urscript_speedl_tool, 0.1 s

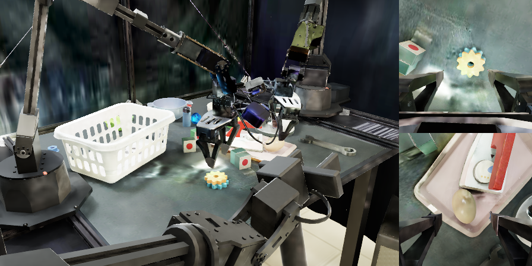R 219 383 948, -15 99 8, -3 -9 100, 64. L 46 380 780, 5 100 3, -49 5 -87, 64. Camera 448, 0 38 93, 100 0 0

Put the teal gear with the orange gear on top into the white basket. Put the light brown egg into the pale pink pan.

speedl(in_tool([0.000, 0.000, 0.000, 0.00, 0.00, 0.00]), a=5) # right
rq_move(2) # right
speedl(in_tool([-0.023, 0.023, 0.056, -0.10, -0.12, 0.00]), a=5) # left
rq_move(0) # left
